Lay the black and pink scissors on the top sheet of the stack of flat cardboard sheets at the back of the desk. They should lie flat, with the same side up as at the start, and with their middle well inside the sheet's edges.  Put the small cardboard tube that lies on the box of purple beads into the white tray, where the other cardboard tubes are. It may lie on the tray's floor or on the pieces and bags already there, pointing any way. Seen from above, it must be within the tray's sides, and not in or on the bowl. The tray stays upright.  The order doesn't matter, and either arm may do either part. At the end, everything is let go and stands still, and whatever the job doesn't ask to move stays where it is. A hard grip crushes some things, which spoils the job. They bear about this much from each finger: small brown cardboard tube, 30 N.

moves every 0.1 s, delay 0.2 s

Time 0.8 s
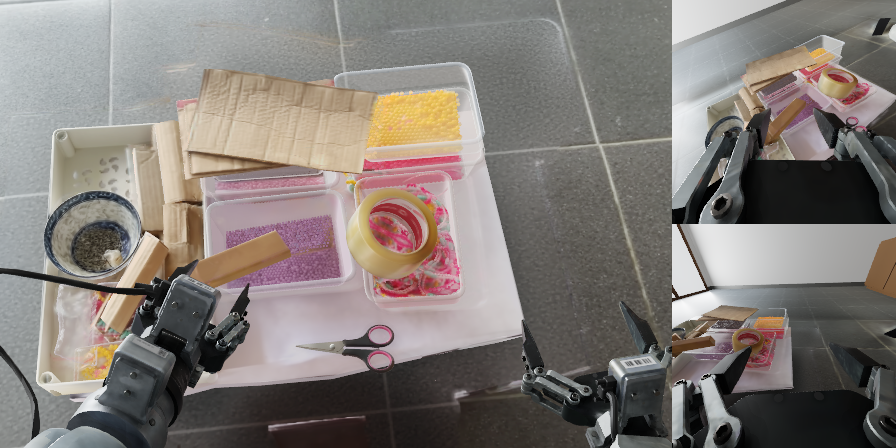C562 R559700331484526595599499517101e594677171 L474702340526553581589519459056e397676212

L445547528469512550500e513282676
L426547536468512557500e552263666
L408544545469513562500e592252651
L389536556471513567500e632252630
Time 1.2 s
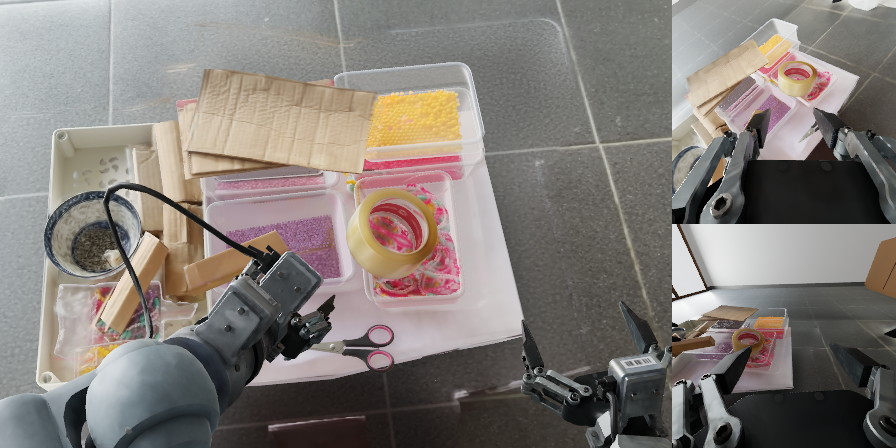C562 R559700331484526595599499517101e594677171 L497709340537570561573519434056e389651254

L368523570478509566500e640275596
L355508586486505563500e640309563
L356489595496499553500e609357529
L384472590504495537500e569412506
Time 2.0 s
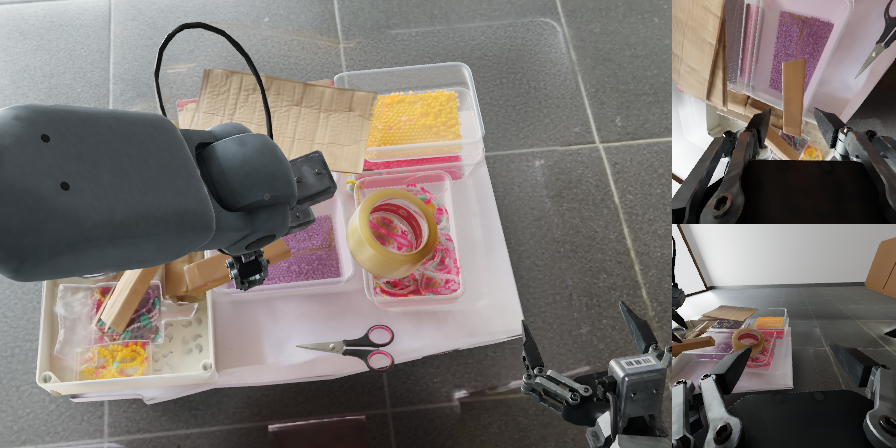C562 R559700331484526595599499517101e594677171 L471721354488595527540530414056e431583295

L501501498
hold
hold
hold
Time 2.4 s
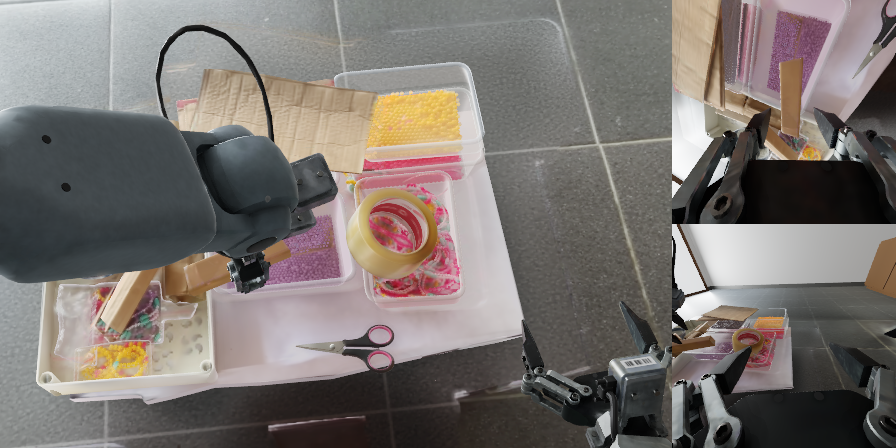C562 R559700331484526595599499517101e594677171 L471721354488595527540530413056e431583295

L500506502
L499511504
L497516506500499500500e519502506
L497518507e522502506
L495516508
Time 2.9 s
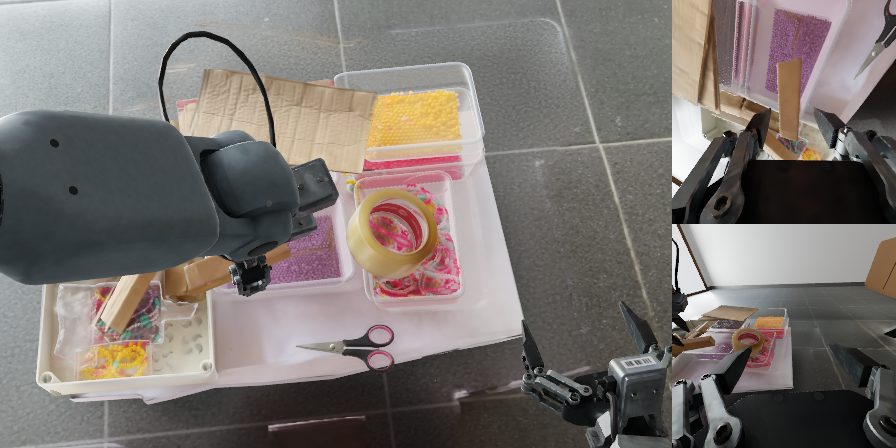C562 R559700331484526595599499517101e594677171 L472725354488596527540529413056e433585296

L495515507
L497512505
L498508504e510503503
L499503504e509499501
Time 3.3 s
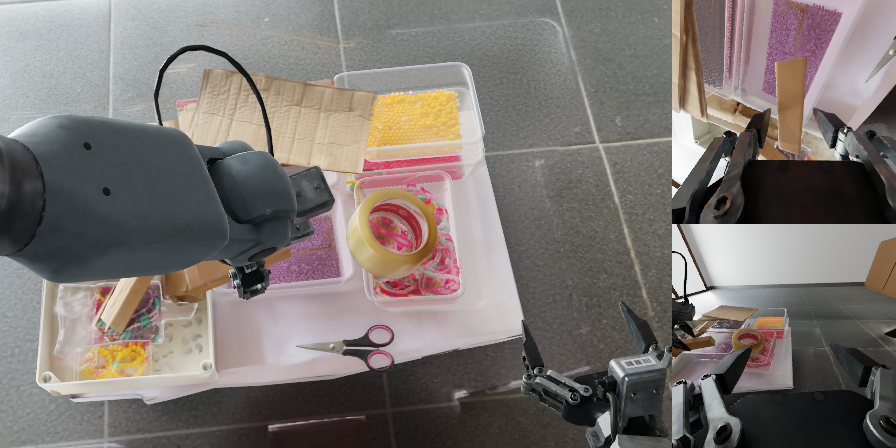C562 R559700331484526595599499517101e594677171 L470731356488596527541529413056e438587299

L499500503
L499498503
L499498502
L499499502
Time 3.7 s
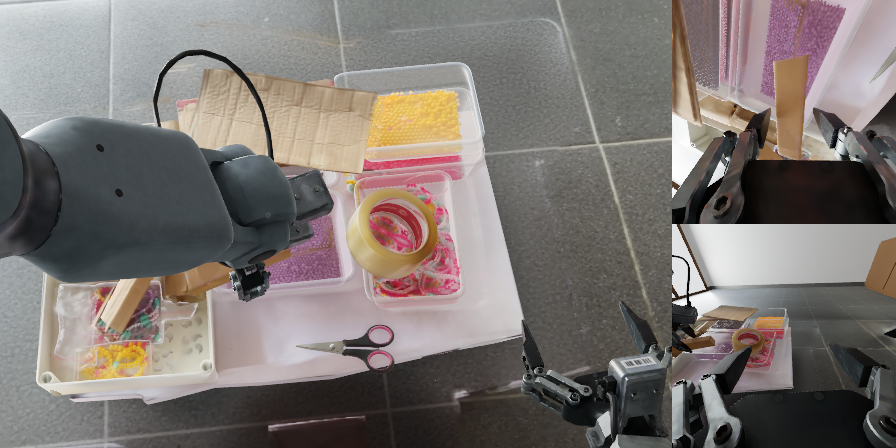C562 R559700331484526595599499517101e594677171 L470733356488596526541529413056e440588299

L499499502
L499499502
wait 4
L500500500500499500494
L500500500500499500494
L500500500500500500488
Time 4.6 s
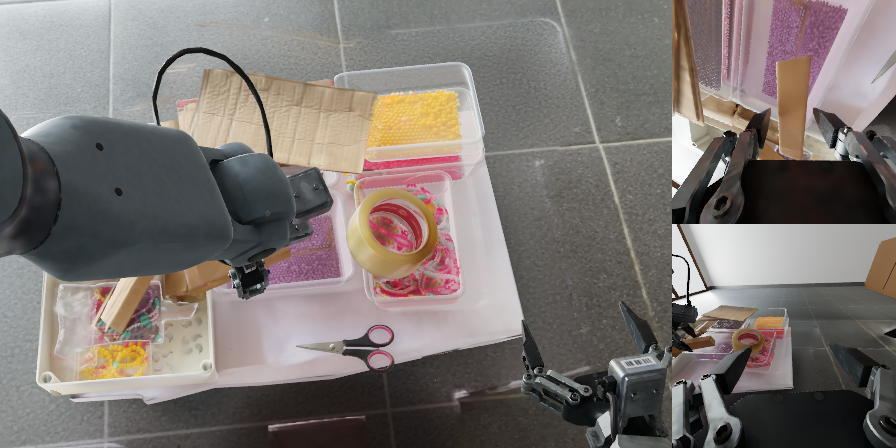C562 R559700331484526595599499517101e594677171 L470733356488596527541529414056e440588299

L501500500500500500488
L501500500500500500488
L501500500500500500488
L500500500500500500488
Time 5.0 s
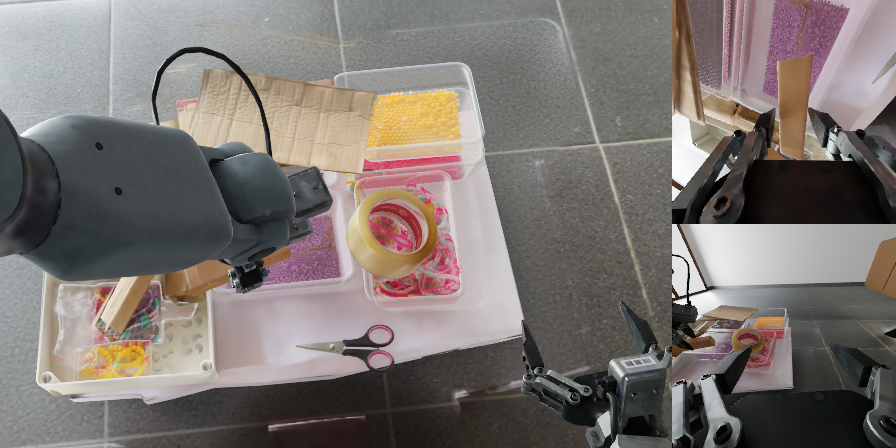C562 R559700331484526595599499517101e594677171 L470733357488596527541530414042e440588299

L500500500500500500488
L500500500500500500488
L500500500500500500494
L500500500500500500494
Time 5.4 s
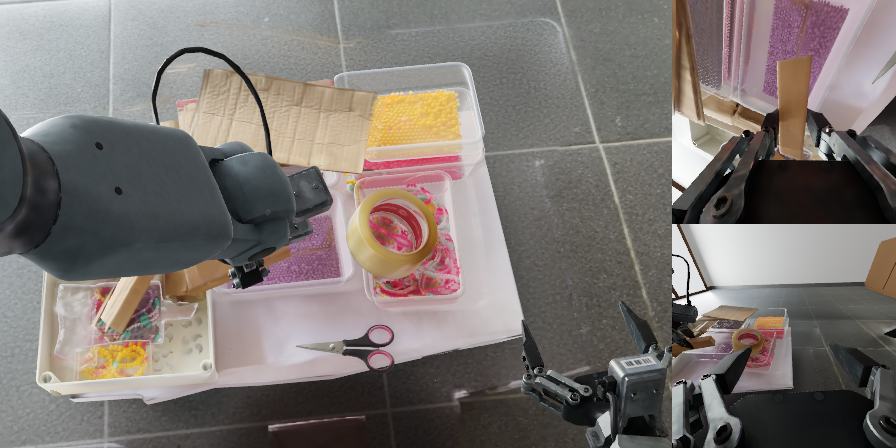C562 R559700331484526595599499517101e594677171 L470733357488596527541529414032e440588299

L501494498500500500494
L501488497500500500504
L503474495
L503465493
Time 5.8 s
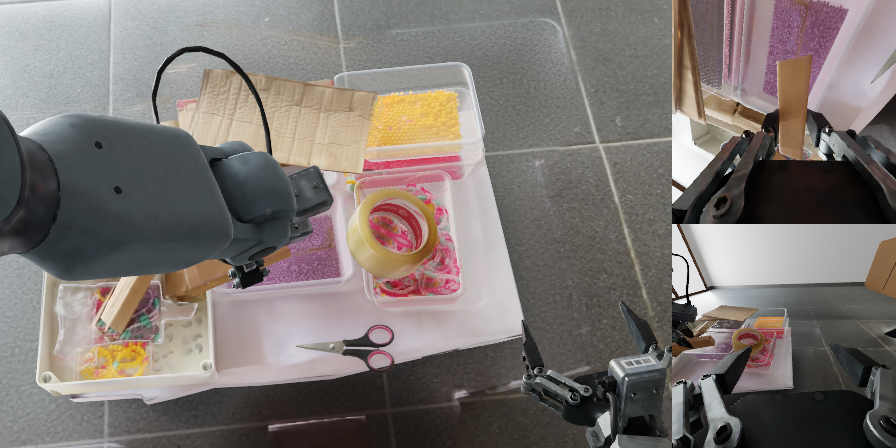C562 R559700331484526595599499517101e594677171 L470731356487596527541530414032e440586299

L504469494
L503479494e506478491
L501491495e508487495
L499497498
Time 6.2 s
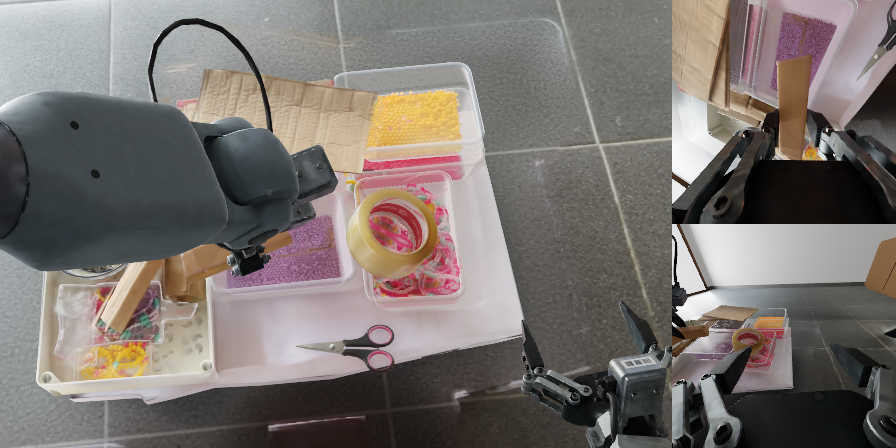C562 R559700331484526595599499517101e594677171 L471720355488595527541530414032e439578295

L498501498
L500501498
L500501498
hold
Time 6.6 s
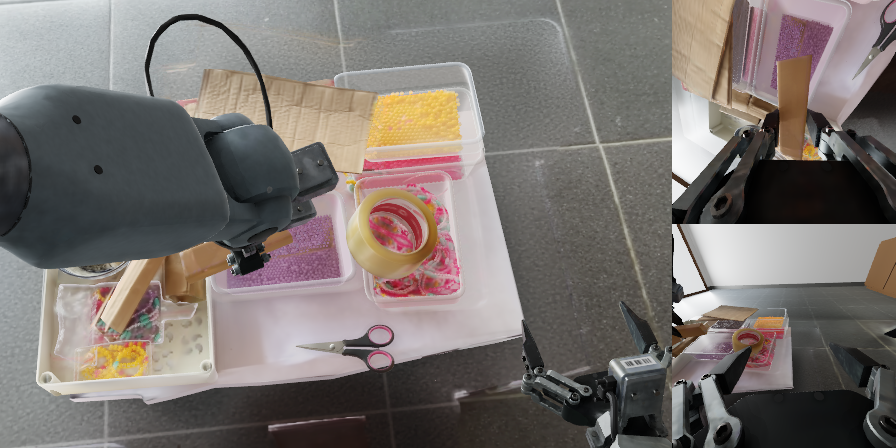C562 R559700331484526595599499517101e594677171 L471718354488595527541530414032e440576294

hold
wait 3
L492500494500501500500
L485500489500503500500
L466501476500505500500
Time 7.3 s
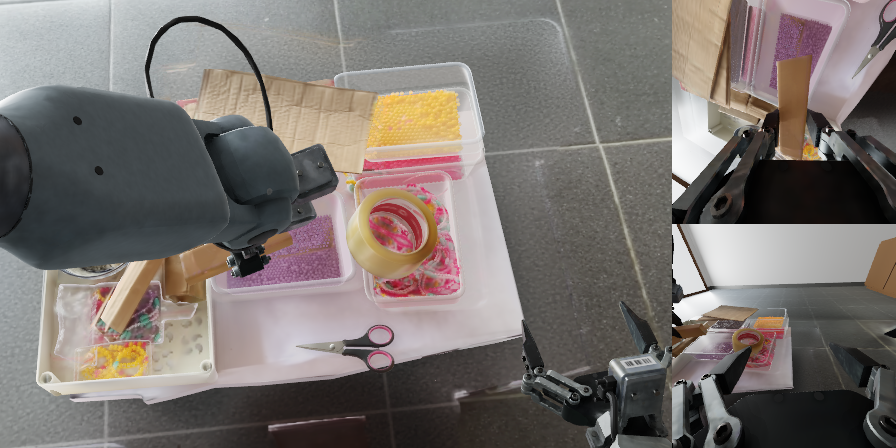C562 R559700331484526595599499517101e594677171 L471719354488596527541530414032e439575294

L454502466500506500500
L446510459499507501500
L449517458499509501500e470494485
L460529466499506500500
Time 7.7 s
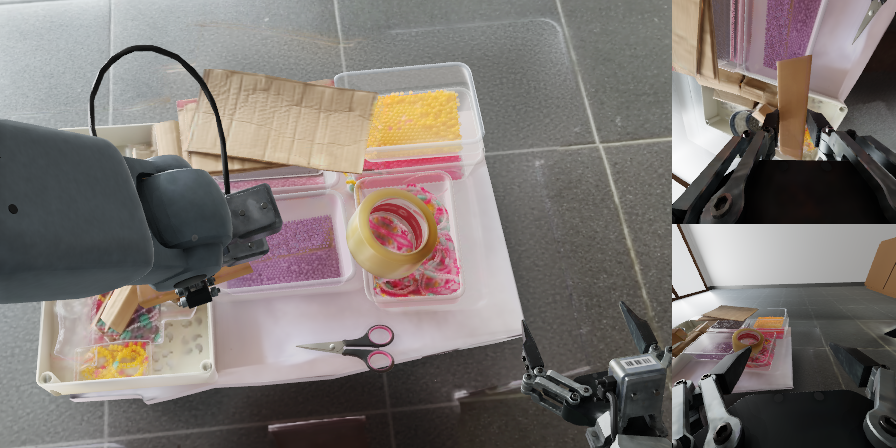C562 R559700331484526595599499517101e594677171 L458719345490595529533531411032e430572289

L472537475499503500500
L487534488
L495528495
L499519503
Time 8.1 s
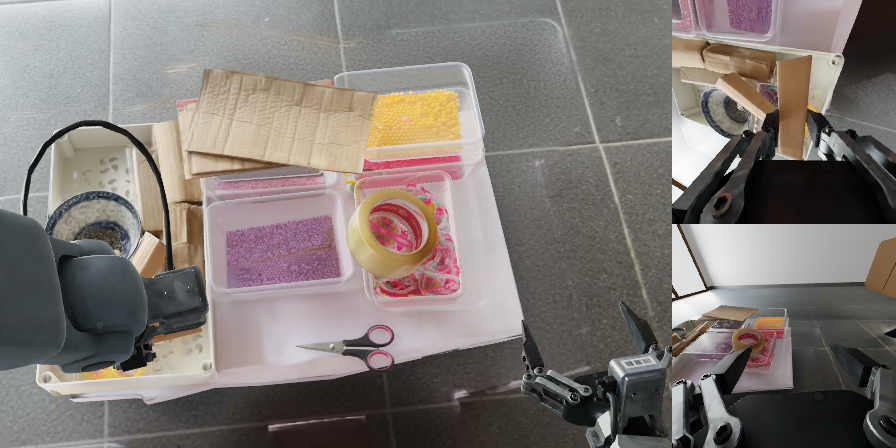C562 R559700331484526595599499517101e594677171 L444730333492595529526530408032e423575288

L500514502
L501507503
L501502503
L501500503
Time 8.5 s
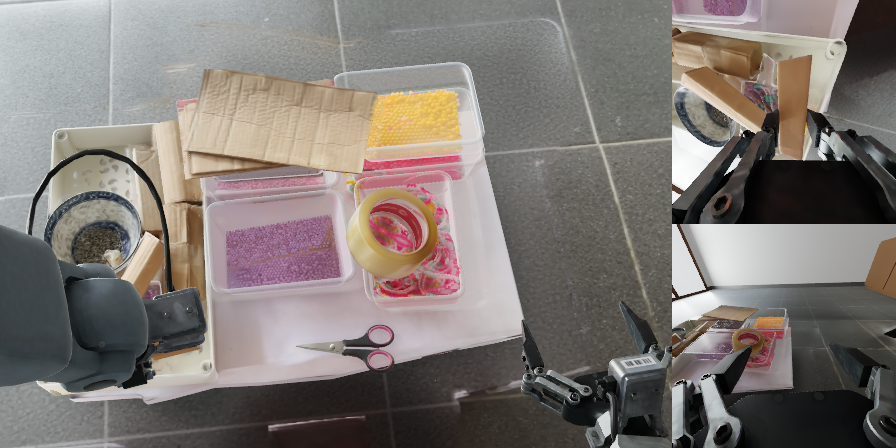C562 R559700331484526595599499517101e594677171 L443738332492596528526529408032e423581291

L501500502
L501500502
L501500502
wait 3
L500500500500500500514
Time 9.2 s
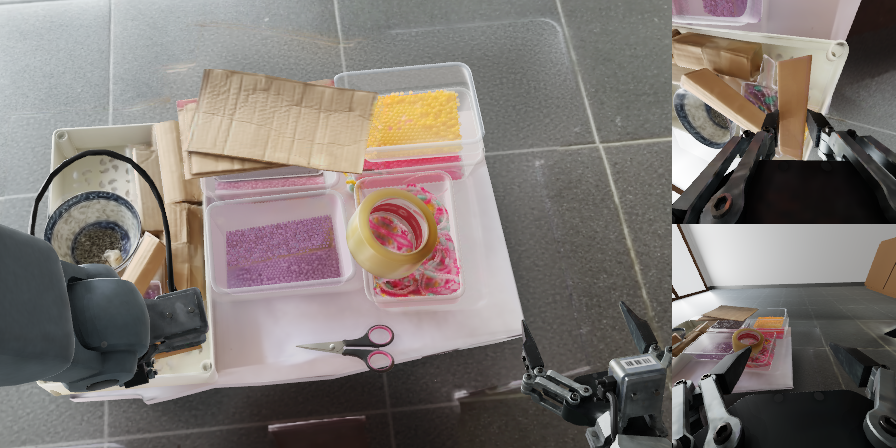C562 R559700331484526595599499517101e594677171 L444738332492595529526530408032e423581291

L500500500500500500512
L500500500500500500509
hold
hold
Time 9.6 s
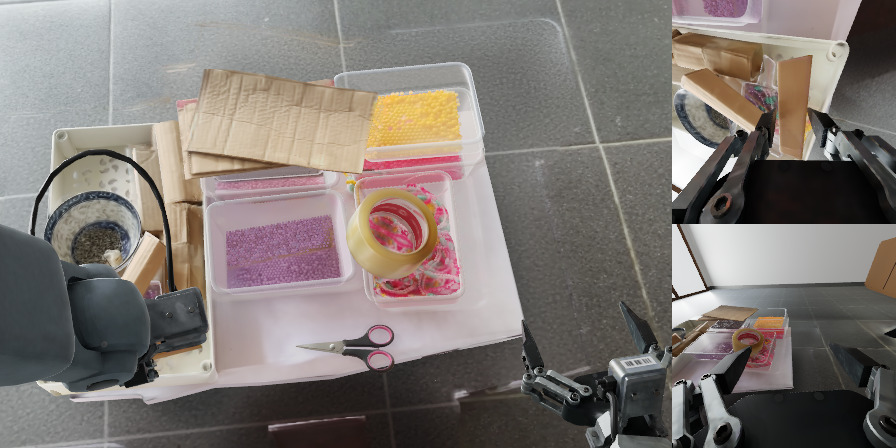C562 R559700331484526595599499517101e594677171 L444738332492595529526530408042e423581291

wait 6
L500492498
L501484495
L504468490
L507457485
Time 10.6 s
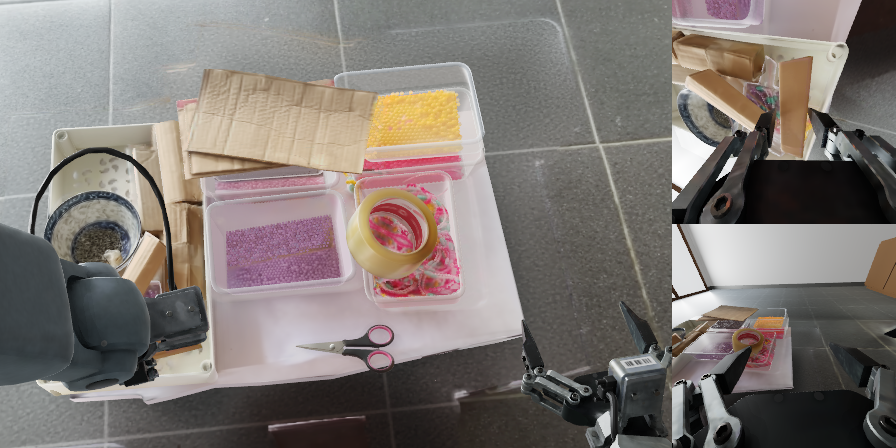C562 R559700331484526595599499517101e594677171 L444736332492595529526530408043e423579290

L521461489498503496500
L533472492496506492500
L549486501495508488500
L560495507494509486500
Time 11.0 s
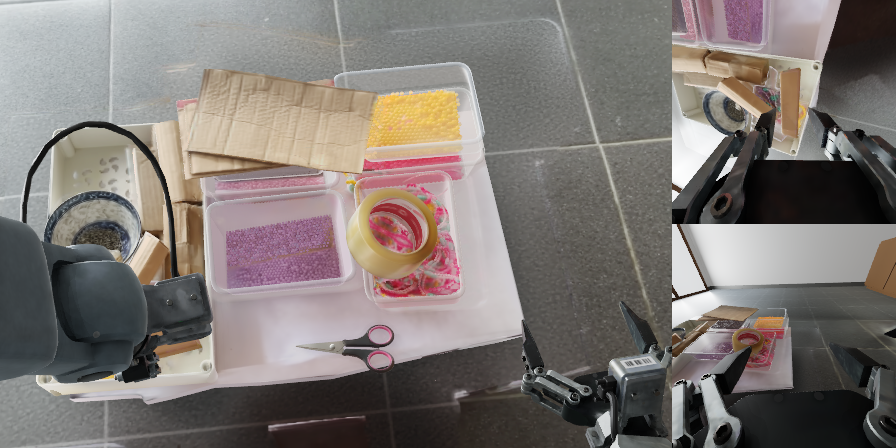C562 R559700331484526595599499517101e594677171 L450722329496596527524527407043e422569284

L564501511493510485500
L565502512494510485500e498526515
L563512512494511484500e497538520
L563521510493511482500
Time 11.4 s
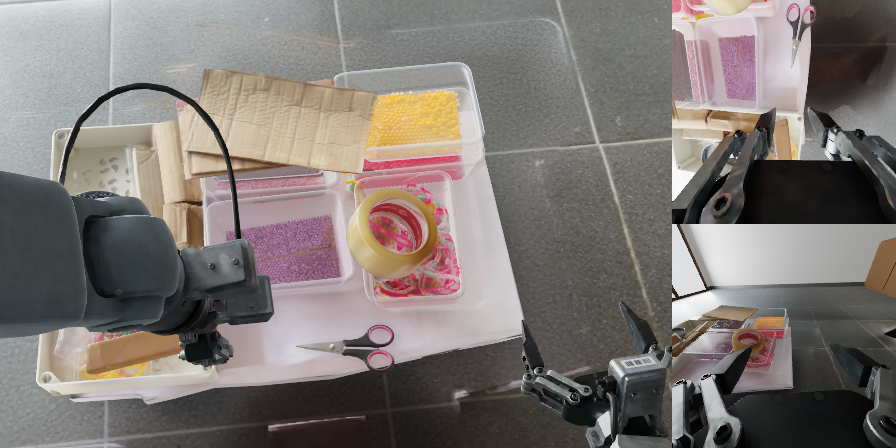C562 R559700331484526595599499517101e594677171 L474720331519597517515515402043e423572286

L548534508493510485500
L538541507493509486500
L522535504495506490500e501550514
L511525504497503494500e497538507
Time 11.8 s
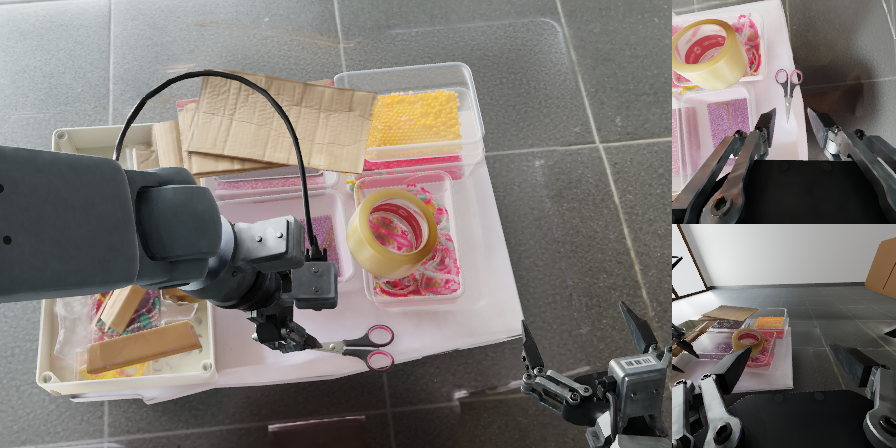C562 R559700331484526595599499517101e594677171 L497730334543590504501503400043e424588294

L506510503499501497500
L501504502
hold
hold
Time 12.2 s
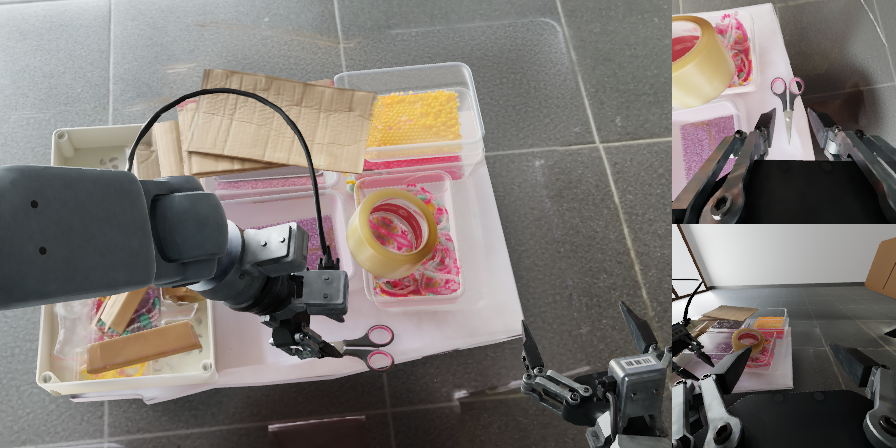C562 R559700331484526595599499517101e594677171 L502738335550587498496500400043e425601298

hold
L504506501
L508513501500499500500
L508520500
L506523499500499500500
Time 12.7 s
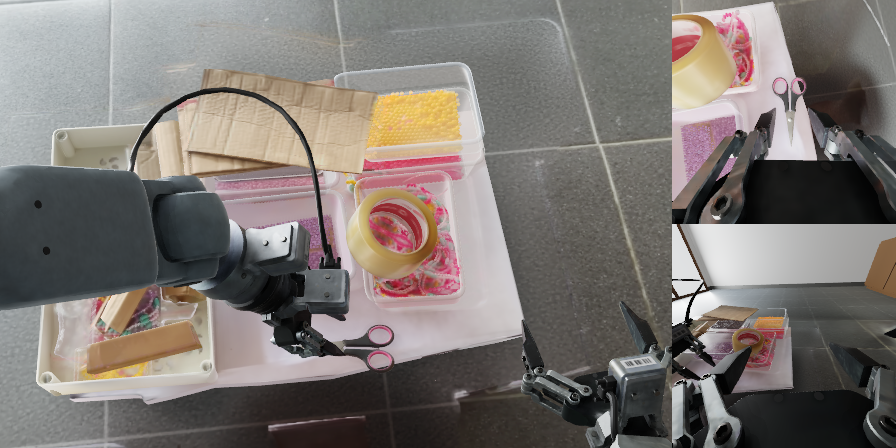C562 R559700331484526595599499517101e594677171 L503740335550587499497500400043e425602298

L503519500e498521501
L501513499e495517499
L500506501
L499502501
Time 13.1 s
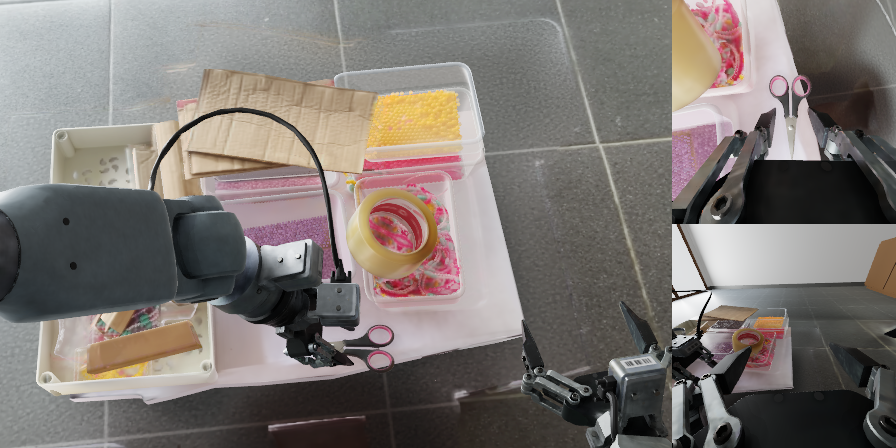C562 R559700331484526595599499517101e594677171 L505747335550587499497501400043e427609300

hold
hold
hold
L499500500499499500460
L499500500499499500460
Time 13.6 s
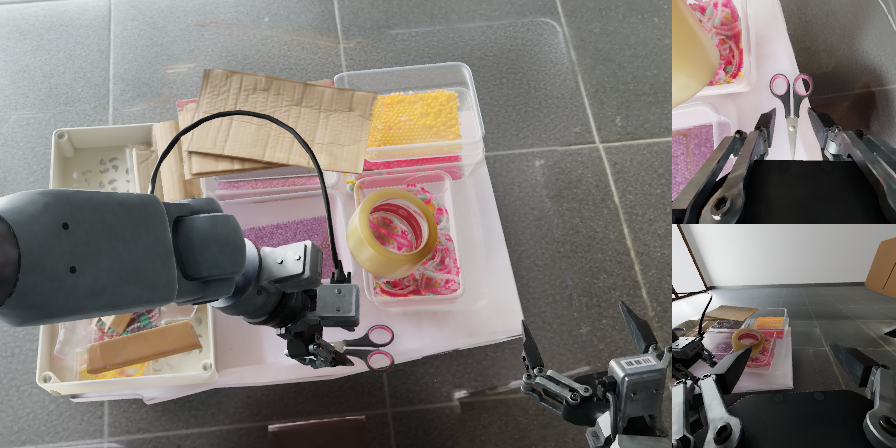C562 R559700331484526595599499517101e594677171 L505748335550587499498501400043e427611300

L500500500500500500468
L500500499500500500481
L500500499500500500481
L500500499500500500481
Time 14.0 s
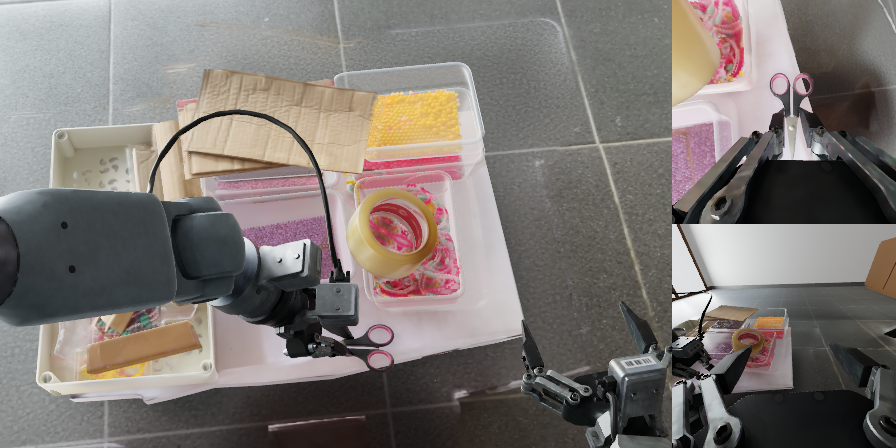C562 R559700331484526595599499517101e594677171 L505748335550587499498500400020e426610299

L500493499
L500485499
L500470501
L501459500
L503463501e485480491
L503474499e487488493
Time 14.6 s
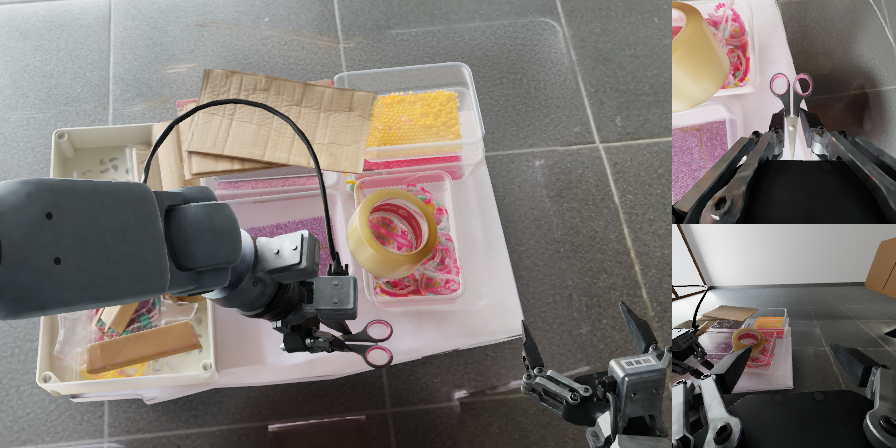C562 R559700331484526595599499517101e594677171 L504741335550587499498500400020e424606298

L502488498
L502495499
hold
hold
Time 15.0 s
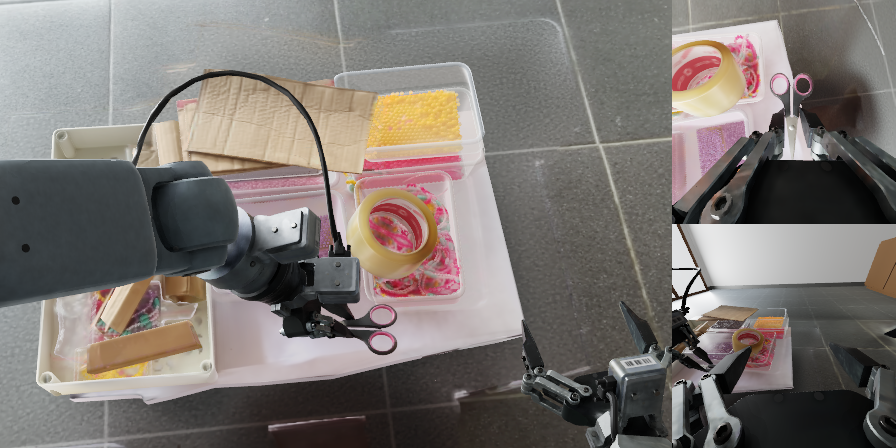C562 R559700331484526595599499517101e594677171 L505732336550587499498500400020e421600296

L498492505500498500490
L497484511500496500490
L494470526500493500490
L492460536500491500490
L487458551502488500490
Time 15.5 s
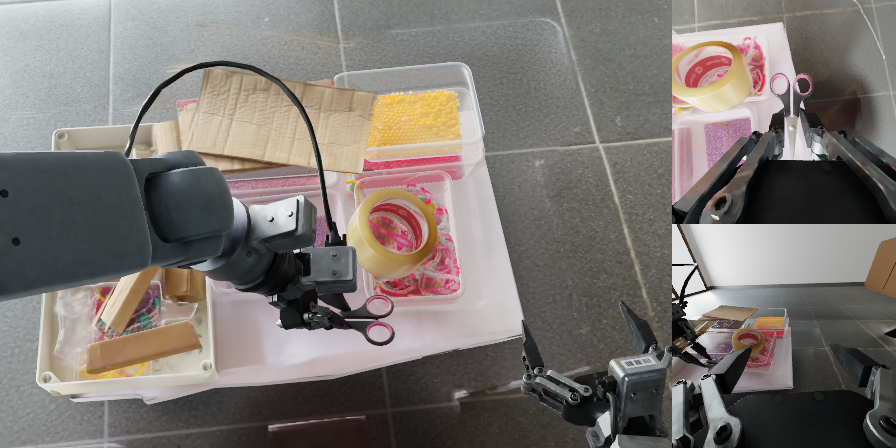C562 R559700331484526595599499517101e594677171 L504728338550587500502499400020e419598295

L485461557502487500490e489495494
L483471561501486500490e494506498
L483477566501486499490
L481488567501487500490
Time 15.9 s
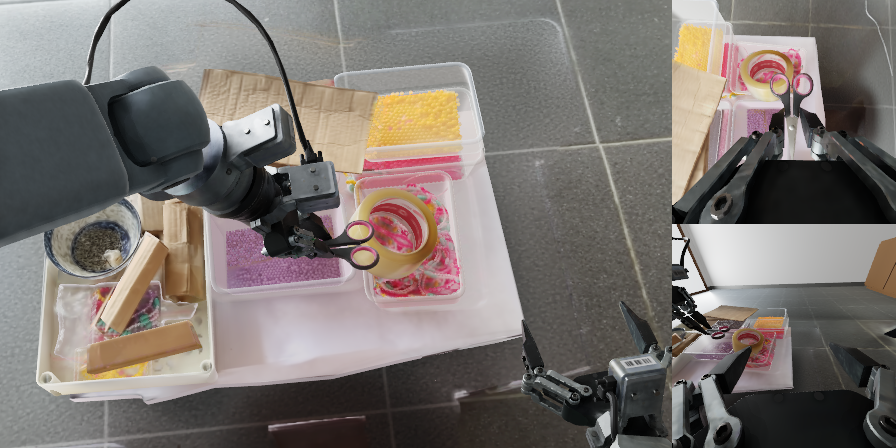C562 R559700331484526595599499517101e594677171 L498713356549587508518499402020e417594293

L481494569502487500490
L481500566501487500490e518528513
L481502564501487500490e521533513
L487510549501490500490
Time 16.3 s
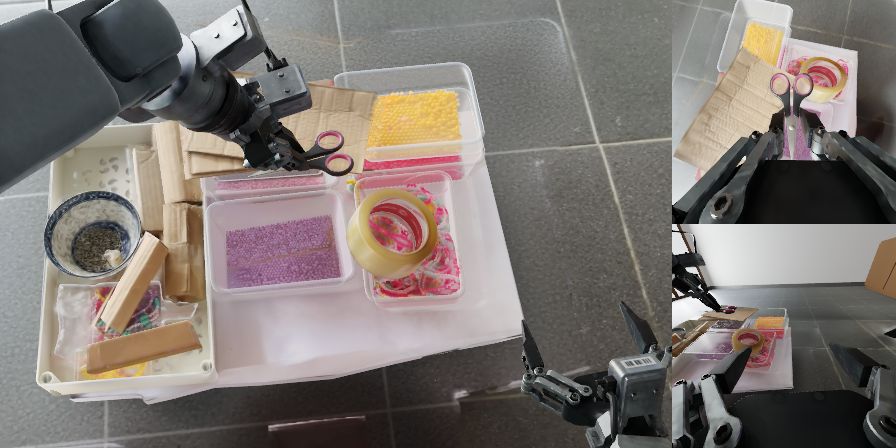C562 R559700331484526595599499517101e594677171 L492709378547587516534499406020e421598296

L491518533501494500490
L495519515
L497514507
L499510503
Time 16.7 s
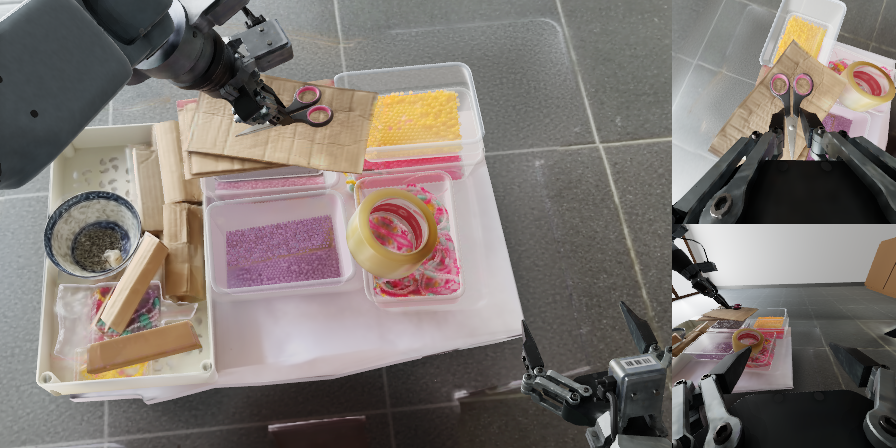C562 R559700331484526595599499517101e594677171 L485714396545587522546499411020e429610300

L501510501
L501507501
L501502501e498506500
Le498504499
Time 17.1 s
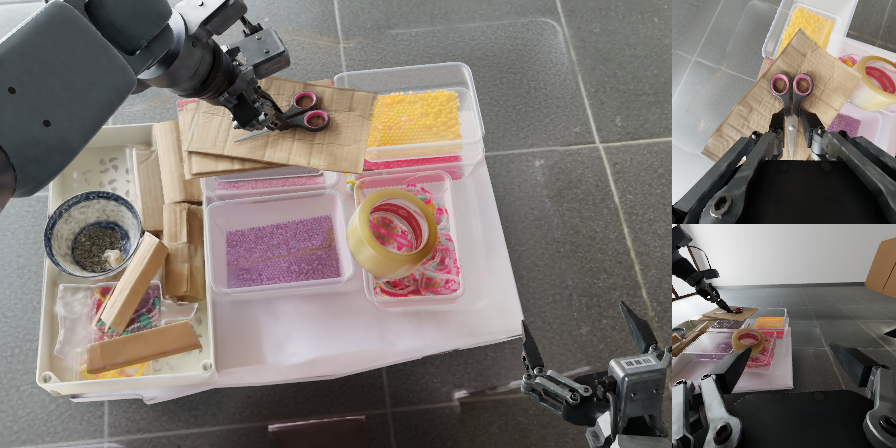C562 R559700331484526595599499517101e594677171 L485718397545587523547500411020e430614301

hold
hold
hold
L500501500500500500517
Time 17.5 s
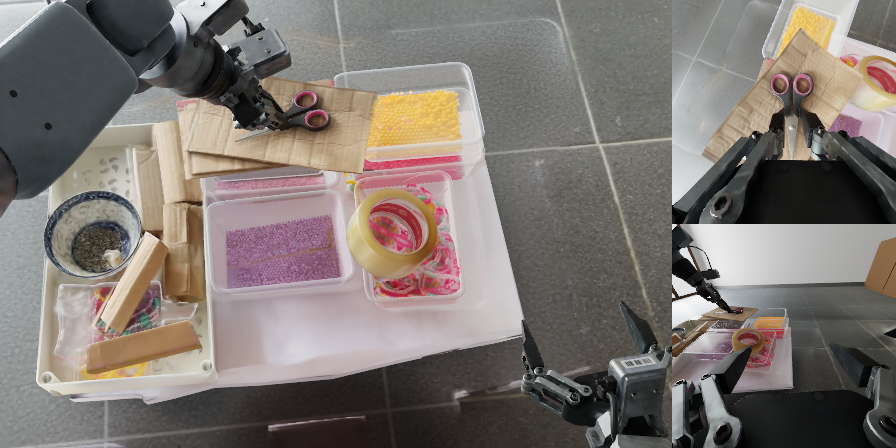C562 R559700331484526595599499517101e594677171 L485718398544587523546500411020e430615301

L500501500500500500517
L500501500500500500515
L500500501500500500505
hold
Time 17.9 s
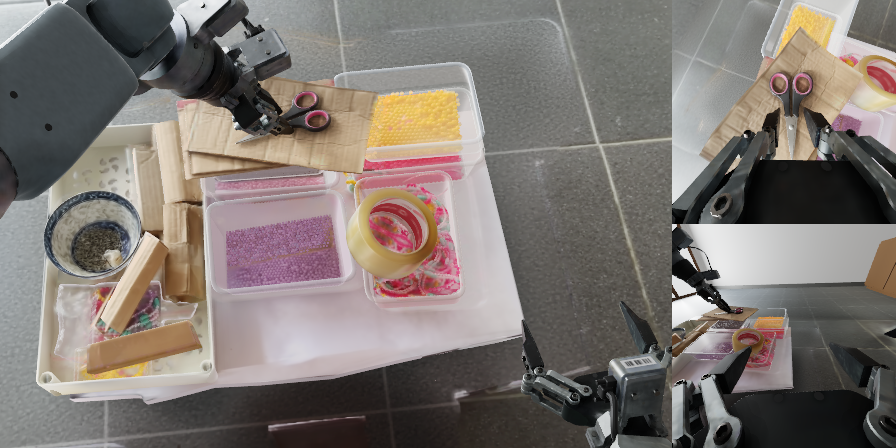C562 R559700331484526595599499517101e594677171 L485718397545587523546500411033e430615301

hold
hold
L498492498
L495484497
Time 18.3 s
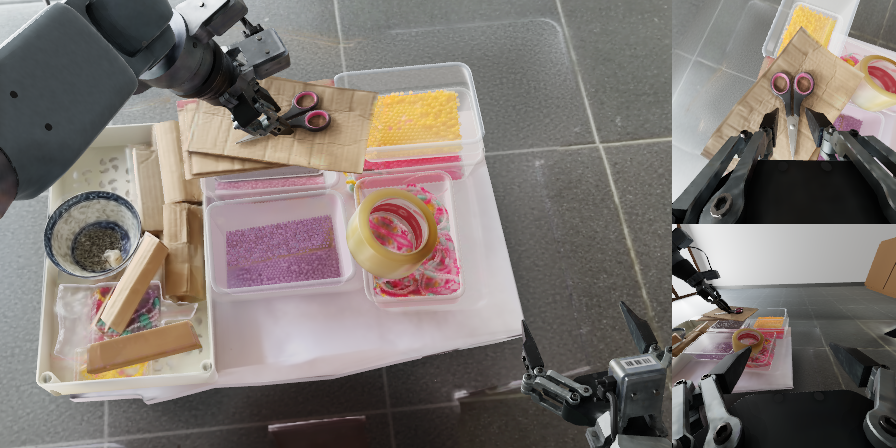C562 R559700331484526595599499517101e594677171 L485718398544587523547500412035e430615301

L482473490
L472468483
L460472472
L455479463
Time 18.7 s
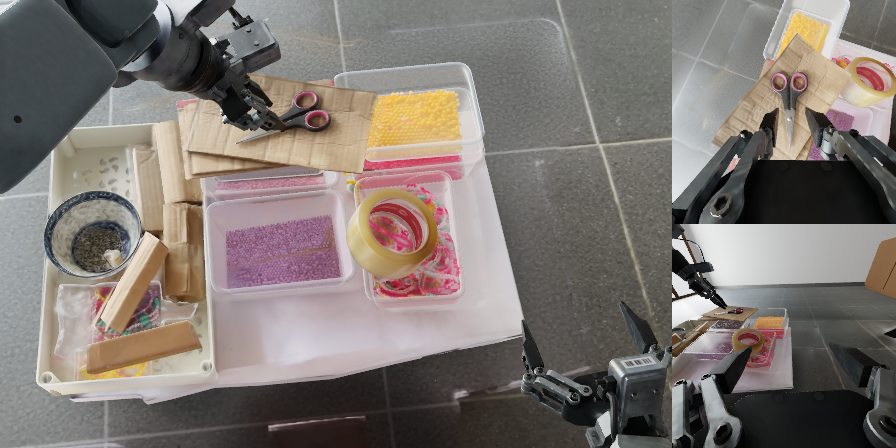C562 R559700331484526595599499517101e594677171 L481711395545586523547500412035e423609298

L454485459e446484464
L458484462e451489463
L475487472
L485490482
